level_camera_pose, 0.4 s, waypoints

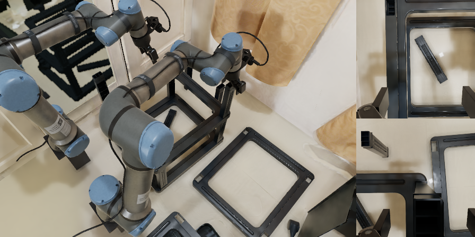R 234 974 804, 15 98 14, 65 1 -76, 81. L -132 928 943, 15 98 14, 65 0 -76, 80. Camera 1494, 0 84 55, 100 0 0
R559744451515598514565501424081 L467732486515598514565500424080

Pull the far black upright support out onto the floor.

R558744452515598514565500424039
